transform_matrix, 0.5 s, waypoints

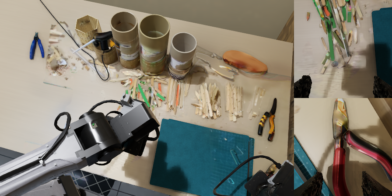R 227 -311 25, 37 -19 -91, -46 -89 0, 48. L 213 109 149, 36 1 -93, 0 -100 -1, 70. Camera 60 2 802, 38 13 -91, 33 -94 0
right matrix: 0.807 -0.460 0.371 0.227 -0.420 -0.888 -0.188 -0.311 0.416 -0.004 -0.909 0.025; gripper: 0.048
left matrix: 0.931 -0.002 0.364 0.213 -0.007 -1.000 0.011 0.109 0.364 -0.013 -0.931 0.149; gripper: 0.070

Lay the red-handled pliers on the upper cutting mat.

right matrix: 0.809 -0.456 0.371 0.227 -0.417 -0.890 -0.185 -0.310 0.414 -0.005 -0.910 0.018
left matrix: 0.932 -0.002 0.362 0.213 -0.006 -1.000 0.009 0.109 0.362 -0.010 -0.932 0.149
